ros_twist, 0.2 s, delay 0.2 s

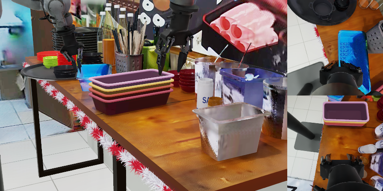R 497 -249 181, -4 26 -97, 99 14 0, 66. L 400 278 87, 27 17 -95, 92 -35 20, 9. Camera -29 -1101 392, 44 85 -27, 89 -46 0

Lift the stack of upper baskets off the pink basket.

right_twist: {linear: {x: -0.001, y: -0.001, z: -0.001}, angular: {x: 0.00, y: 0.01, z: 0.00}}
right_gripper: {position: 0.066}
left_twist: {linear: {x: -0.002, y: 0.003, z: 0.002}, angular: {x: 0.00, y: 0.00, z: 0.00}}
left_gripper: {position: 0.000}
